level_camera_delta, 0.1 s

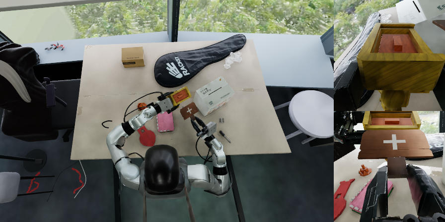R 134 883 264, -60 -2 80, 77 26 58, 22. L 37 850 365, 78 26 57, 45 40 -80, 62. Camera 1039, 0 94 33, 100 0 0

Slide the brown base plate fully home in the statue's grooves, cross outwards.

R495498507500499501478 L501498499501501500459
